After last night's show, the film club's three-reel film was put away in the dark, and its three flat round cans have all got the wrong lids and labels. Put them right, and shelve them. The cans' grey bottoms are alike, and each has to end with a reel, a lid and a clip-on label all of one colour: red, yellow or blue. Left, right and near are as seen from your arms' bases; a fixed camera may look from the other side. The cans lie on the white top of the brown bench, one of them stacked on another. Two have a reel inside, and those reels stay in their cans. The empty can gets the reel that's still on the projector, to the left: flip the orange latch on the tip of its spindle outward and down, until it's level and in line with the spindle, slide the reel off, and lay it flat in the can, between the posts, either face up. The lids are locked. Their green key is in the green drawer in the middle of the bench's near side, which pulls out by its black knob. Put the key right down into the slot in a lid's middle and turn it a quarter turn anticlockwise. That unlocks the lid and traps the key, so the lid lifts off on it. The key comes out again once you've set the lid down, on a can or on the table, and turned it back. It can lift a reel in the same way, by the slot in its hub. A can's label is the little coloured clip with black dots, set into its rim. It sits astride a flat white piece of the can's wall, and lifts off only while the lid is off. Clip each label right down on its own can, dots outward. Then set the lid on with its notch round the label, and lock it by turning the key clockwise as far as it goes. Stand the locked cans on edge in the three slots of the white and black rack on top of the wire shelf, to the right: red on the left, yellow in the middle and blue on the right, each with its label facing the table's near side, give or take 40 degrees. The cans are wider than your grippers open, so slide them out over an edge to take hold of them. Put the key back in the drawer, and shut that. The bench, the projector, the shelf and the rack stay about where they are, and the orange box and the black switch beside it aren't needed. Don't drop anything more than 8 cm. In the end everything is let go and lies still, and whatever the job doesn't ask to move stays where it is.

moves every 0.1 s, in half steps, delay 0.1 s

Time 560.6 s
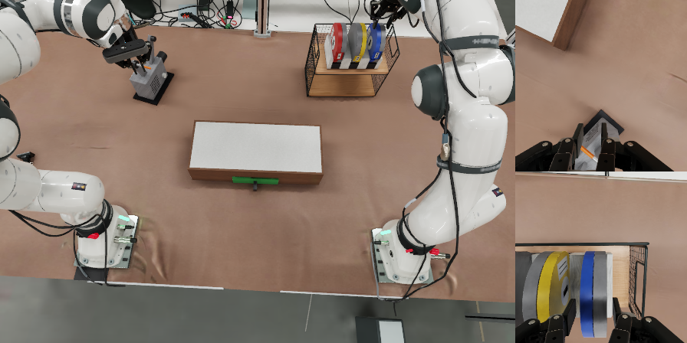C566 R615701484500600501600500502048e617633362 L402707436500600500408500461026e371610322

R504392418
R502428429
R499464447
R501494469496504499500
R503510485494504498500
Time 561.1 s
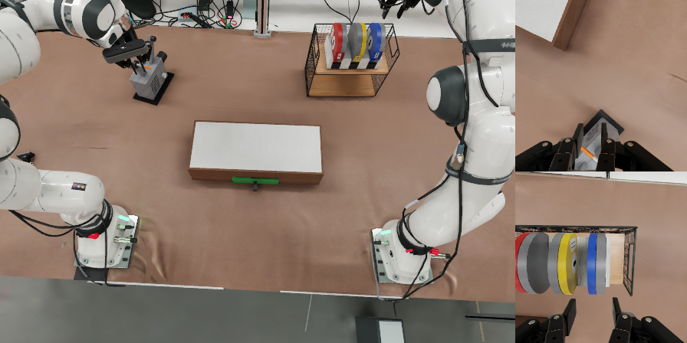C566 R615684474499600502600500504048e619626353 L402707436500600500408500461026e371610322

R503512495495504497500
R502506501498504496500
hold
R499496504
R501496506
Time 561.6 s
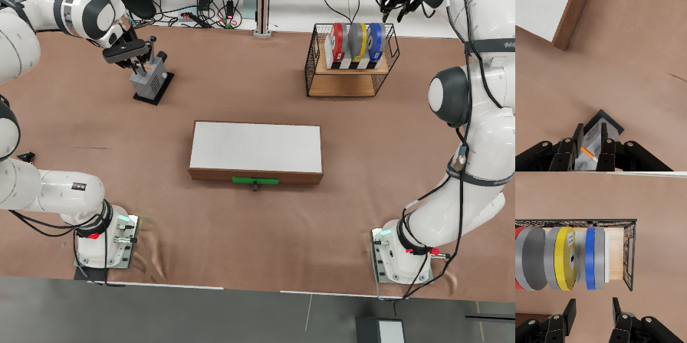C566 R615686472500600500600500502048e619625352 L402707436500600500408500461026e371610322

R501496506
R501496506
R501498506
R501500506
hold
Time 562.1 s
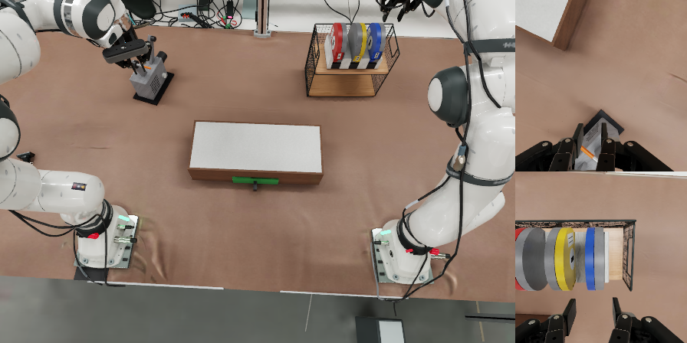C566 R615685473501600500600499502048e619625352 L402707436500600500408500461026e371610322

hold
hold
hold
hold
hold
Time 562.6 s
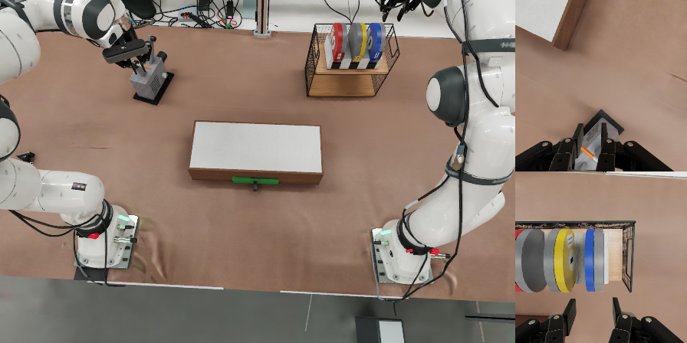C566 R615685473501600500600499502048e618626353 L402707436500600500408500461026e371610322

hold
hold
hold
hold
hold
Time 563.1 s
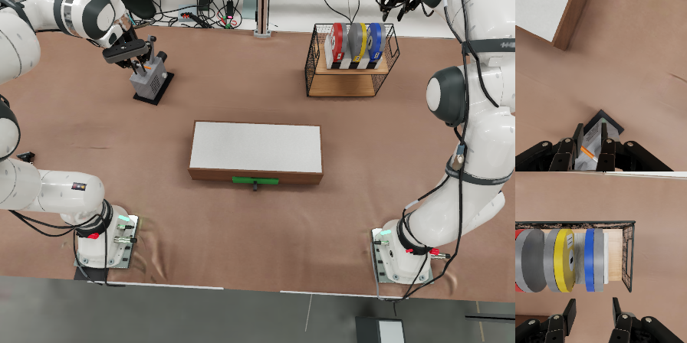C566 R615685473501600500600499502048e618626353 L402707436500600500408500461026e371610322

hold
hold
hold
hold
hold
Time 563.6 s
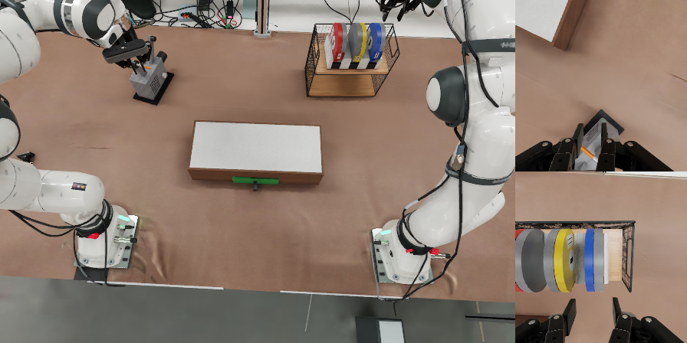C566 R615685473501600500600499502048e618626353 L402707436500600500408500461026e371610322

done
